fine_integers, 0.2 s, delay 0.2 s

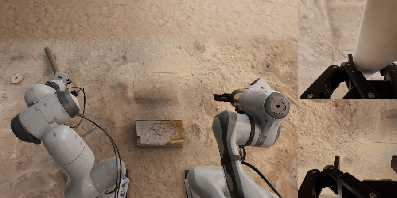R 349 -315 405, 48 -1 -87, 2 100 0, 87. L 589 628 86, 51 32 -80, -54 84 0, 44. Camera 0 10 1162, 41 3 -91, 1 -100 -3
34901,-31535,40527,301,26353,-28,8692,58876,62838,8618,-7015,24109,2368,4371

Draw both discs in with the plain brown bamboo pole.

34900,-31535,40526,300,26354,-29,8760,53388,59361,8050,-7112,24410,2246,283
